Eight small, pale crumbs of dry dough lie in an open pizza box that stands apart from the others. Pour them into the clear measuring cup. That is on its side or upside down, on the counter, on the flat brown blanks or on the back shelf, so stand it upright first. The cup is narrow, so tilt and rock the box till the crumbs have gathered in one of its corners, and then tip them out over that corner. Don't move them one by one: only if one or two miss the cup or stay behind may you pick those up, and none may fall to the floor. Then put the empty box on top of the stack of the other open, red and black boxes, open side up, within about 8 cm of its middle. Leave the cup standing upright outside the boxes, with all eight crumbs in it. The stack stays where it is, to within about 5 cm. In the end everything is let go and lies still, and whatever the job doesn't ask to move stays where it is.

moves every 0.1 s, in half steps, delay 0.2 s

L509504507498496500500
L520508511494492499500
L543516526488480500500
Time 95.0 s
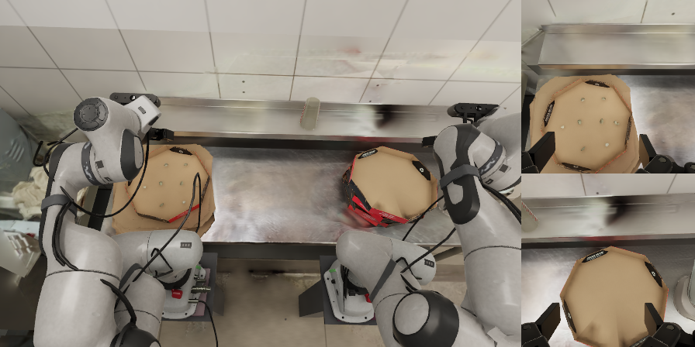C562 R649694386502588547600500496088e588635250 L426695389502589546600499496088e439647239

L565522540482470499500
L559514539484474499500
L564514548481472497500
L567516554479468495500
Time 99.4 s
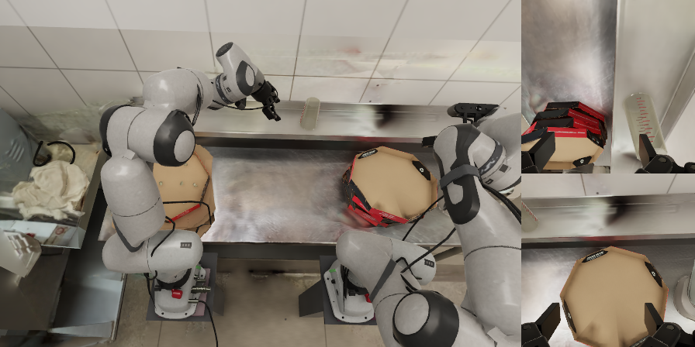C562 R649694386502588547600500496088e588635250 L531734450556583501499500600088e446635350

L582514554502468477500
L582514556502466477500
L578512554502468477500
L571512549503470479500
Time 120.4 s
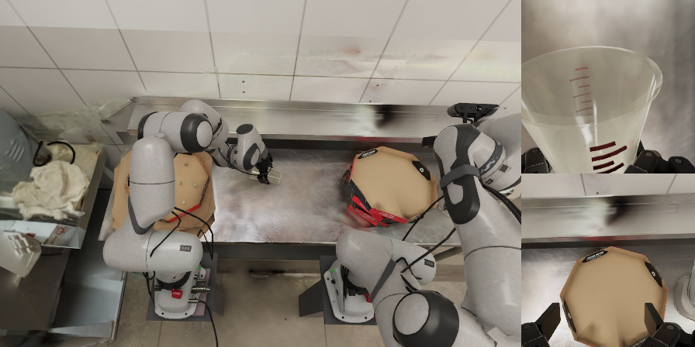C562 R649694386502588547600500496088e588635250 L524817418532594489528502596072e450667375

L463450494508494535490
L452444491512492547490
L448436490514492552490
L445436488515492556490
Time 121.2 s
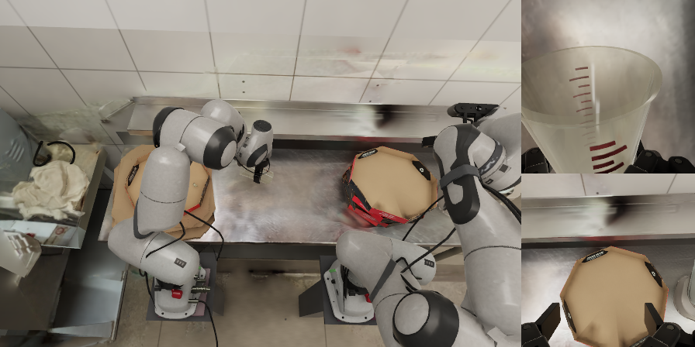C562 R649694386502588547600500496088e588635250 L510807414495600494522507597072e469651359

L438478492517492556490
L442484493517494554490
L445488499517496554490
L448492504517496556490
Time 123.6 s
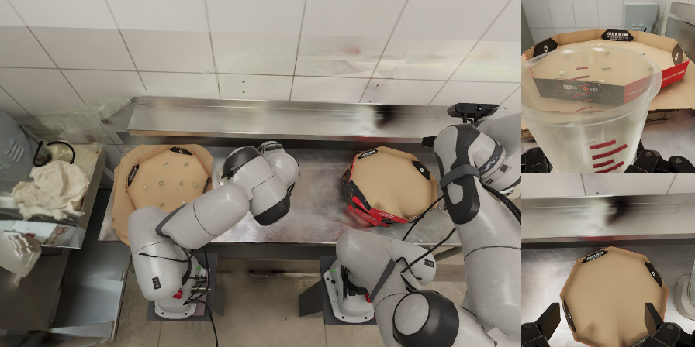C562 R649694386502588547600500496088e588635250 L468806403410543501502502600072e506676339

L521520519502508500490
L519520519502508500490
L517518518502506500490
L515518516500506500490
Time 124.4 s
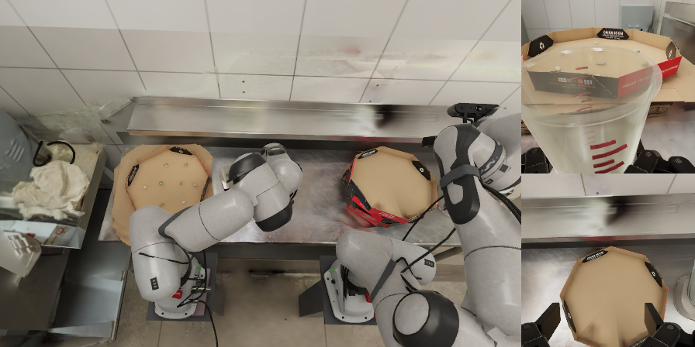C562 R649694386502588547600500496088e588635250 L471808405409542504505500600072e509681337

hold
hold
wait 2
L498500498500500498516
L498500498500500498516
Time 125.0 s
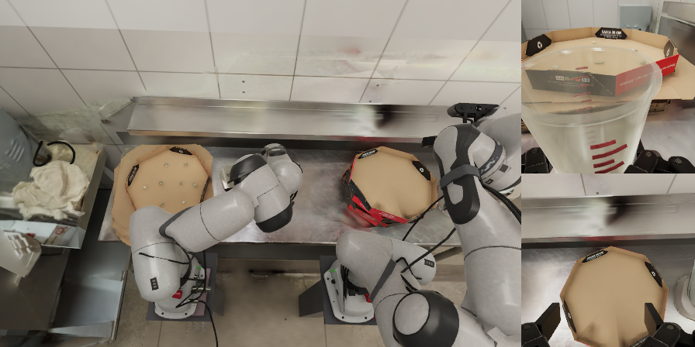C562 R649694386502588547600500496088e588635250 L471808406409541505505500600072e509682337

L498500498500500498516
L497498496500500498511
L497498494
L497496494
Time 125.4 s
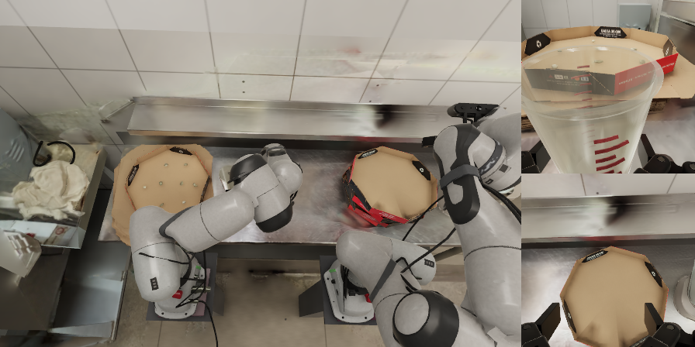C562 R649694386502588547600500496088e588635250 L471809406409542505506500600086e509682337

L497496496
L500494498
L502494498
L502494498
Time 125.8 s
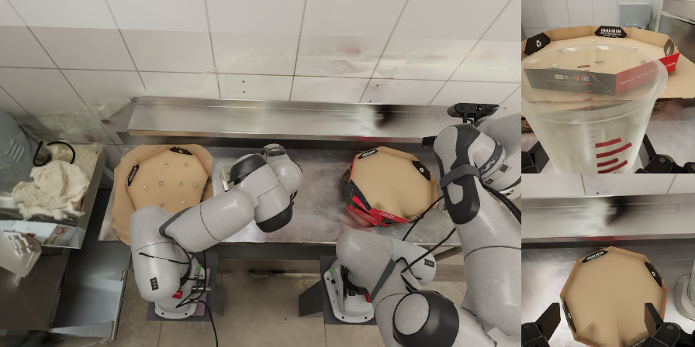C562 R649694386502588547600500496088e588635250 L471809406409542505506500600088e509682337

L502496498
hold
hold
hold
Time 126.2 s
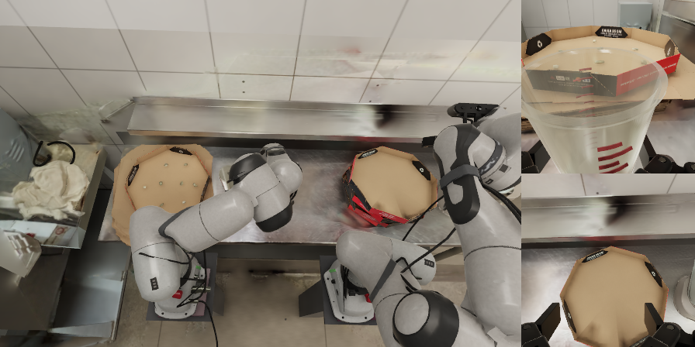C562 R649694386502588547600500496088e588635250 L471808406410543505505500600088e509681337

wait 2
L508498501
L516494501
L538484500
L561474498
R489504506 L576454496e513496470
R479510509 L584438493500498502500e512488464
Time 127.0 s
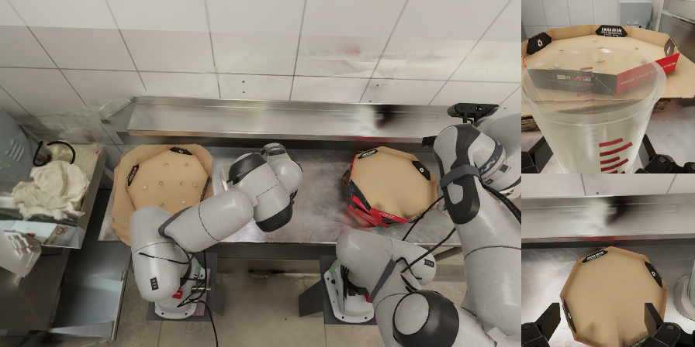C562 R649694386502588547600500496088e588635250 L473808406410544505506500600088e509680336

R476512512500498500500 L572440493
R453522522500496500500 L558428493498498498500
R434530531 L542418495497498496500
R423534537502496502500 L532414495497496494500
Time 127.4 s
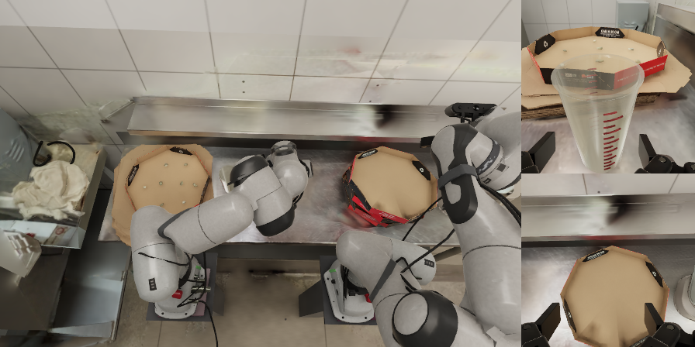C562 R648695386502588547600499497088e588635250 L484801405411545506507499600088e510677333

R413536538503496504492 L519402493496496490500
R411538539503496504492 L508394487496496488500
R409538539505496503494 L499390484496496488500
R430532531 L495410483497498492500
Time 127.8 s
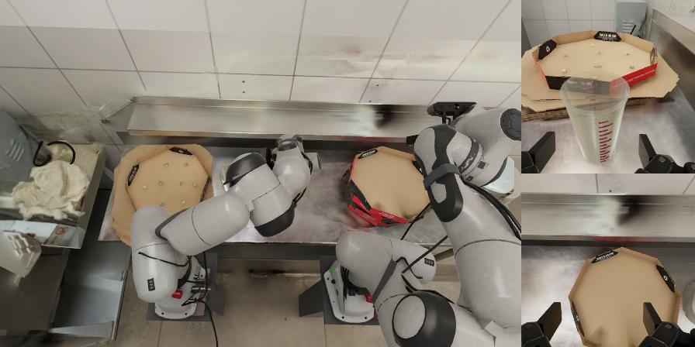C562 R640698390501589546600499500086e589635250 L489792407413548507507499600088e508671331

R428532532503498504500 L491408483496498490500
R424534532503498504500 L490406485496500490500
R415538536503496504500 L488396488496502490500
R430532529 L490414489497502494500
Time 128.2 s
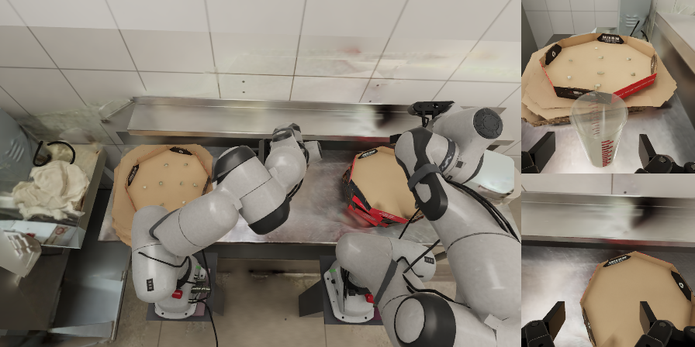C562 R628703395500588547600499503080e590634251 L490778406417555504504499600088e502657328

R428534530503498504493 L480414491497502492500
R426534532503498504493 L469414495497502492500
R415538536503496504494 L459408498499502492500
R429532527 L467426497499502494500
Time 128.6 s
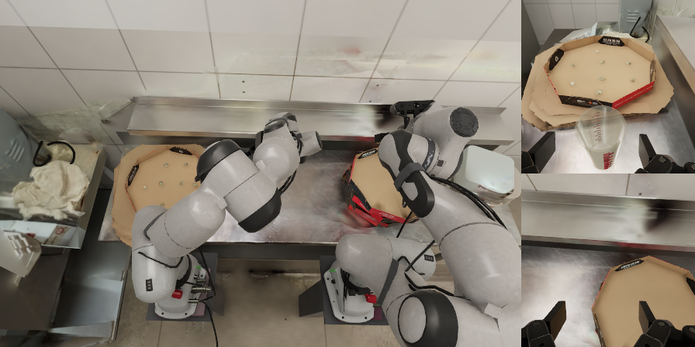C562 R618708400498588547600499506076e592632254 L489767406420560504504500600088e495647326

R427534528 L457428499499502492500
R425536528501498504500 L448430502499504492500
R416540532 L436426506498504490500
R431534525501498504500 L450440504499504492500
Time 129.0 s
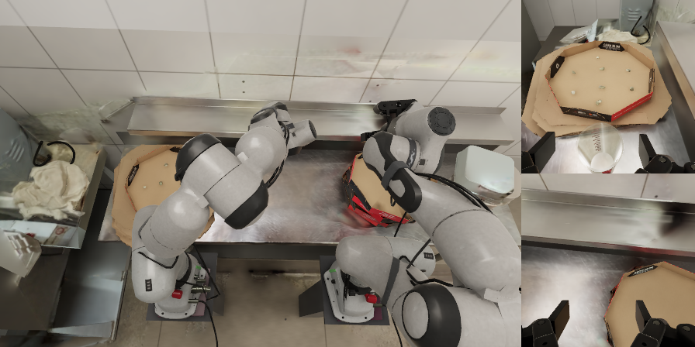C562 R609712403497588548600499509073e594630257 L484758407423564503503500600088e488640324

R429536525501498504493 L448440506498504490500
R427536528501496504493 L445440509500504488500
R418538531501496504495 L437436512500504488500
R429534525 L449446510500504488500
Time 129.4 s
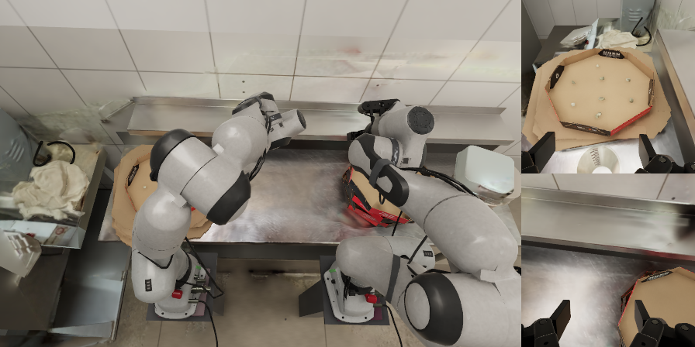C562 R598716408495588548599499511068e595627264 L474749408425566502503500600088e476631323

R427536526500498502500 L447444510500504488500
R425534528500498502500 L443442511500504488500
R416536532501498504500 L436436516500504488500
R429530527 L447444512500504488500
